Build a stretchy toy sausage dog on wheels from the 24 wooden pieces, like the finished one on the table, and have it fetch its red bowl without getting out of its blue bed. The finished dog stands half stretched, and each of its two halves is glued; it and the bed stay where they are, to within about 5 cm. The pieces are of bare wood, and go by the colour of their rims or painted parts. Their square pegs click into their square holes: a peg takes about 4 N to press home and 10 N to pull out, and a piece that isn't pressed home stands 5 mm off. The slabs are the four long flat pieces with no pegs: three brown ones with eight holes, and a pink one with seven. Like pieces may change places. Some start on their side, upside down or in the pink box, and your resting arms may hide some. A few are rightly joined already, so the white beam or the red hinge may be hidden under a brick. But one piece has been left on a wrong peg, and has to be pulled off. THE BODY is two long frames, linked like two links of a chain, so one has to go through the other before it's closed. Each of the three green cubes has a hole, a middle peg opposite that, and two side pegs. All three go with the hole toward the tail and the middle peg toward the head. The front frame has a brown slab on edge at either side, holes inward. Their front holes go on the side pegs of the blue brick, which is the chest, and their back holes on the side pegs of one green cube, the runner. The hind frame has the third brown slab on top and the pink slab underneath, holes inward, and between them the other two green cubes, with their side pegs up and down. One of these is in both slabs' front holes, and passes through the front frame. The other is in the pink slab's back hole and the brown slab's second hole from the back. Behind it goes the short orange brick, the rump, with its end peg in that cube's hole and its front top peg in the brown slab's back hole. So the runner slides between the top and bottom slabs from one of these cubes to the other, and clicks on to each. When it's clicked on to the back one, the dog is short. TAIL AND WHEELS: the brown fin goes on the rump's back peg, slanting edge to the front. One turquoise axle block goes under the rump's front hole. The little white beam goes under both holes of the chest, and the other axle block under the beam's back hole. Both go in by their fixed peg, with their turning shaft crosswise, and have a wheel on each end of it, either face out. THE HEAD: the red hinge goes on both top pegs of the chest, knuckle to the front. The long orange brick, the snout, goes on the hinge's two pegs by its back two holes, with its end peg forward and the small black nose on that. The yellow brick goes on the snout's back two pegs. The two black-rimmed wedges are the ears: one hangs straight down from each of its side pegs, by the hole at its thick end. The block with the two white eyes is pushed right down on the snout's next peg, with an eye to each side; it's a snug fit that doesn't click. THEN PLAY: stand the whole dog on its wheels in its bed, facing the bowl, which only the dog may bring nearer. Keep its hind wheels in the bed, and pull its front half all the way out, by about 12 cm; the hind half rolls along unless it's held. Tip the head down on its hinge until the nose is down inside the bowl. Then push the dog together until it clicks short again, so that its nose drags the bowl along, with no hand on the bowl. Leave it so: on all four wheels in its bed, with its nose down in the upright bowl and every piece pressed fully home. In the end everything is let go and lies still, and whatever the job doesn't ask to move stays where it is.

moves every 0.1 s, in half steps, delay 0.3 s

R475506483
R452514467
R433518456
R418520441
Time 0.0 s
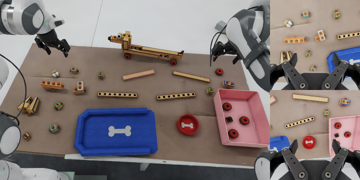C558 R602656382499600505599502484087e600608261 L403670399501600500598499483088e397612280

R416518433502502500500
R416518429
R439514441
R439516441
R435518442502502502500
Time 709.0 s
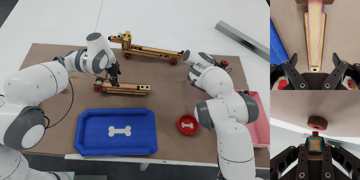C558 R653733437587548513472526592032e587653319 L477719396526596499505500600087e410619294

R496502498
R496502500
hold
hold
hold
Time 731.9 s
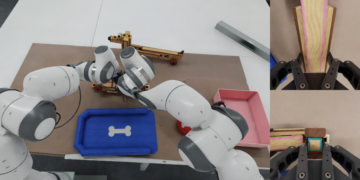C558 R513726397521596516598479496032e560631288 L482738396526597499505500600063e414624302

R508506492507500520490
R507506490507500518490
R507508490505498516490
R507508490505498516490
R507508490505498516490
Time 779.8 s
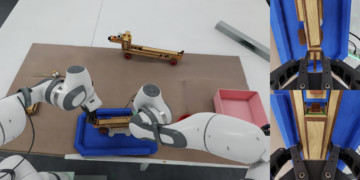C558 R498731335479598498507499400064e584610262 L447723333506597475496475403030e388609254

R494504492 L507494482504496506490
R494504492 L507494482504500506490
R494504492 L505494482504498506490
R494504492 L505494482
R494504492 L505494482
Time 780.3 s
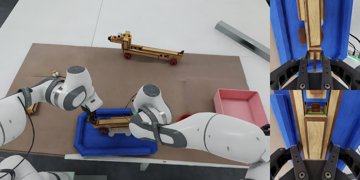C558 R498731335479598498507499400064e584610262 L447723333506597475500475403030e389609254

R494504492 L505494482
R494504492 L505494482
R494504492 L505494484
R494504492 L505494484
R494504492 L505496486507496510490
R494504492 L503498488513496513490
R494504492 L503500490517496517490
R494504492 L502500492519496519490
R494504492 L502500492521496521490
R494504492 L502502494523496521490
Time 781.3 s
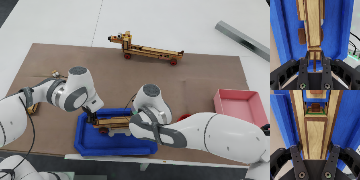C558 R498731335479598498507499400064e584610262 L447723333502597477500477403030e389609254

R494504492 L500504494523494519490
R494504492 L500504494521494517490
R494504492 L500506496521496515490
R494504492 L498506496521496515490
R494504492 L498506496521496515490
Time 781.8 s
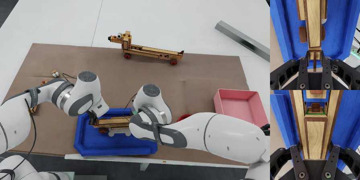C558 R498731335479598498507499400064e584610262 L448723333492598485502485401030e390609253

R494504492 L498508496521496515490
R494504492 L498508498519496513490
R494504492 L496508498517496511490
R494504492 L496508498517496509490
R494504492 L496510498515496509490
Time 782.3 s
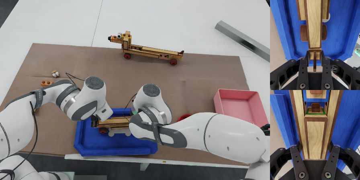C558 R498731335479598498507499400064e584610262 L448723332483598493504494400030e391609251

R494504492 L496508498512498507490
R494504492 L496508498510498505490
R494504492 L496506498510498503490
R494504492 L496506498510498503490
R494504492 L496506498510498503490
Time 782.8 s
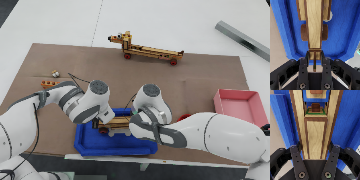C558 R498731335479598498507499400064e584610262 L448724332479598497505498400030e391609251

R494504492 L496506498510498503490
R494504492 L496506498508498504490
R494504492 L496506498508498504490
R494504492 L494512494506498502490
R494504492 L494516492502496502490
R494504492 L491522488500496502490
R494504492 L491526486496496502490
R494504492 L491526486498494500490
R494504492 L491526484500492498490
R494504492 L491526484500490496490
R494504492 L491526484502490494490
R494504492 L491524484502492494490
R494504492 L491520484504492496490
R494504492 L491518484502494498490
R494504492 L491516484
R494504492 L491514484
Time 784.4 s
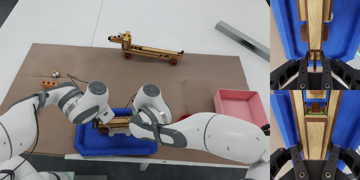C558 R498731335479598498507499400064e584610262 L448725332480598497506498400030e391609250

R494504492 L491514484
R494504492 L491514484
R494504492 L491514484
R494504492 L491514484
R494504492 L491514484
R494504492 L491514484
R494504492 L491514484
R498502496 L496508492500498500490
R500502500500500500490 L500500500
R500502500500500500517 L500500500500500500522
R500502500500500500517 L500500500500500500522
R500502500500500500517 L500500500500500500522
R500500498500500500514 L500500500500500500516
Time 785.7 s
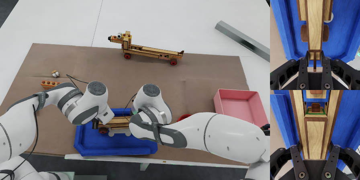C558 R498731336479598498507499400064e584610262 L448725332481598497506499400030e391609250

hold
R498496498 L498496500
R498496498 L498496500
R498496496 L498494500
R498496496 L498496500
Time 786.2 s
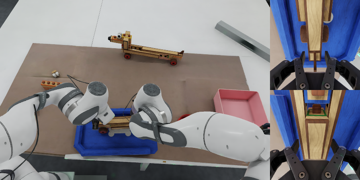C558 R498732336479598497508499400081e584610263 L448726332481598497506498400052e391609251

R500498496 L498496500
R500498496 L498496500
L498496500
R510468499 L504466502
R516438501 L508438502
R534398502 L493408516500502506506
R554364499500500500500 L476386529501504510506
R574370498 L453406545501506512506
R586388495500496502500 L431432560501506514500
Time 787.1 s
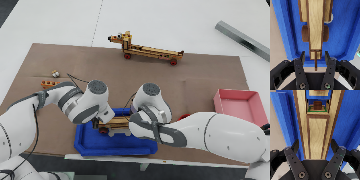C558 R497728336479598498508500400081e585610261 L449722333481598497506499400052e391609250

R594412491498494502500 L416460569503506518500
R571448488498496504500 L431480554503504516500
R575472488496496504500 L433490554501504516500
R583488487496496504500 L431496558501504518500
R599492486496496504500 L420498569501506520500
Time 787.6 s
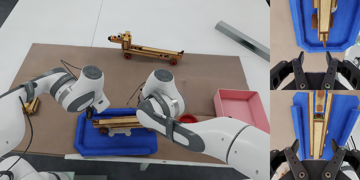C558 R509708339480598499509500400081e590608248 L442708340477597498504499400058e389610248

R581492487498496504500 L433500560501504516500
R585490485498496506474 L434500564499504516500
R587490481498496506474 L432500568501504518500
R597492482498496506475 L424498577501506520500
R579492481498498506490 L438500564501504516500
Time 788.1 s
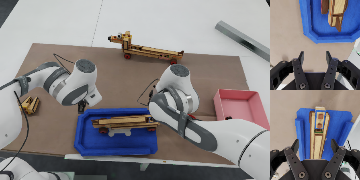C558 R523706341481598497511499401081e593608243 L431708348472596499502499400058e390609250

R581492481500498506500 L436500568501504516500
R583492481500496506500 L432500572501506516500
R595492482498494506500 L424500578503506518500
R579492481498496506500 L438502568503504516500
R583494483500496504500 L436502570501504516500
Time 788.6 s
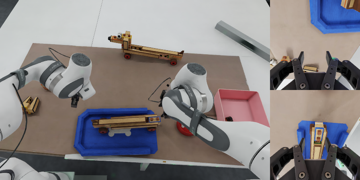C558 R536706342480598497512499401055e595608238 L421708356467594499500499400058e391609253

R585494483500496504500 L432502572501506516500
R597496482500494502500 L425500580501506518500
R581496481 L438502570503506516500
R587496483500494500500 L436502570503506516500
R589496483502494500500 L432502572503506516500
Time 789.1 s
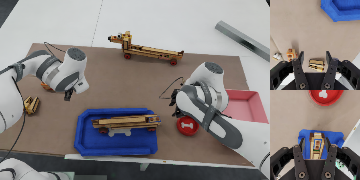C558 R550706343478597496513499401055e597608235 L411707365462592500498499400058e393609258

R601496484502492500500 L422500579501506518500
R583496483502494500500 L436500568501506516500
R585496481500494500500 L434504570501506516500
R587496481500494500500 L430504574501506518500
R597496482500492500500 L423506581501506518500
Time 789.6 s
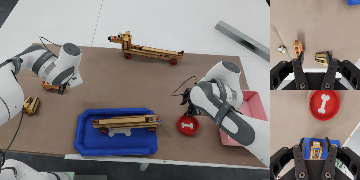C558 R564706344477597496515499401055e599608233 L400707374457590502495500400058e395609264

R579496481500492500500 L436504568501506516500
R581494483500494500500 L436516568501506516500
R583494485500492500500 L434524568501506518500
R595494486500492500500 L428532572501506520500
R577492488500494502500 L441528561501506518500
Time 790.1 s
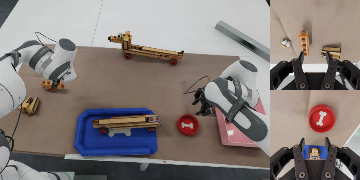C558 R581706345477597496516499401055e601608233 L388708385452588503493500400058e397610271

R580492489500494502500 L451542551501506516500
R582492493498492500500 L458554540501506514500
R594492495498492500500 L460566534501506512500
R574494496498492500500 L466554528501504512500
R580498499496492500500 L473538520501502510500
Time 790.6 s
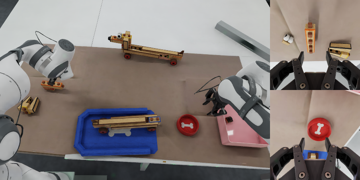C558 R596706345476597496518501402055e602608233 L379713392447585505491500400058e398612279

R584502501496492500500 L481520515502500508500
R596504504494492500500 L487506513504500508500
R578504503494492500500 L487500513504500508500
R582504503494492500500 L487500513504500508500
R584504503494492500500 L487500513504500508500
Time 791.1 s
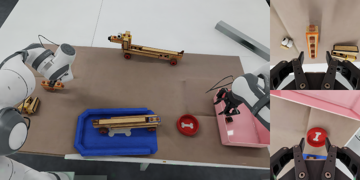C558 R608705345477597497520502402055e603608233 L376721394446584504489498401058e400613284

R596504502494492500500 L489502513504500506500
R578504501494494502500 L492504508
R580516501494492502500 L496506506
R582528501494492500500 L498504504
R590538503494492500500
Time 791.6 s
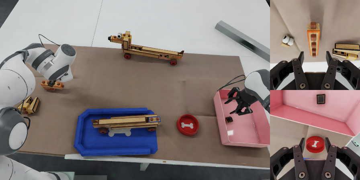C558 R625705347476597497521502402055e605608239 L374720395444582506488499401058e400613284

R572532502494492500500
R566548504496492500500
R558560505496492500500
R554570505498492500500
R546564503498494500500
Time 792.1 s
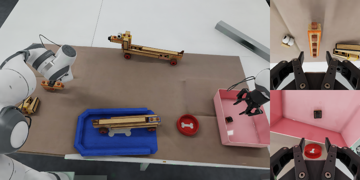C558 R638709347475597495523501403055e607608247 L374721396443582506489500401058e400614285

R532558502
R516550503
R506544502
R502538500500498506500
R498534498502498506500
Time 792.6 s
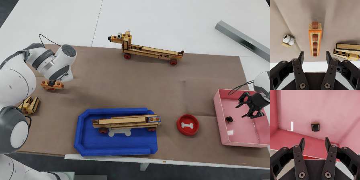C558 R646719347477597493526499403055e608608255 L374721396443582506489500401058e400614285

R496532498502498508500
R494530498502498508500
R494528498502500508500
R494528498502500506500
R494524498504500506500
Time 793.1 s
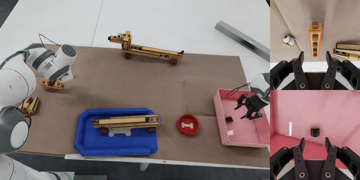C558 R648725348478597491527498404055e609609259 L374721396443582506489500401058e400614285

R494518498504500506500
R494514498504500508500
R492510498502500508500
R494510500502500508500
R494510498502500506500
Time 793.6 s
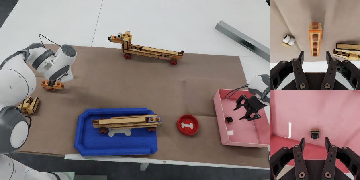C558 R648728348478597491527498404055e609609261 L374721396443582506489500401058e400614285

R496508498
R496506498
R496502500
R496500502
R496500502
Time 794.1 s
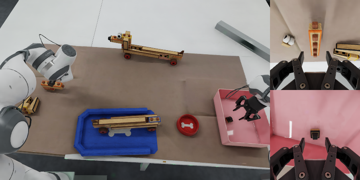C558 R647729347476597492527499404055e609609261 L374721396443582506489500401058e400614285

hold
hold
hold
hold
hold
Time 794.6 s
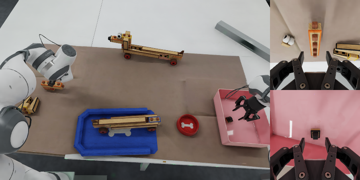C558 R647729348475597492528499404055e609609262 L374721396443582506489500401058e400614285

R496520498 L492524500
R492536496 L484542501
R490548495 L478556501
R492542494 L480550503
R494538496 L482546503
R496530498 L484538503
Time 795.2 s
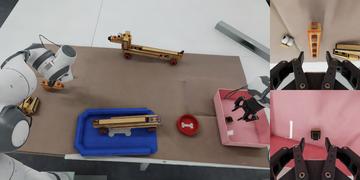C558 R646732347475597493527500404055e609609262 L373723396443582505489499401058e400614286

R496526500 L486534503
R496524500 L488530501
R496520500 L490526501506498500500
R496518500 L490522501506498500500
R496518500 L492522500506498500500
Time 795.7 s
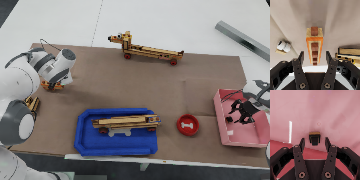C558 R645738346476597493527499404055e609610265 L370730396443582504489497401058e401616291

R496518500 L490522501506498500500
R494518500 L490524501508498500500
R496514502 L492518500508498500500
R498510502 L496514500508498500500
R498506504 L498508498506500500500
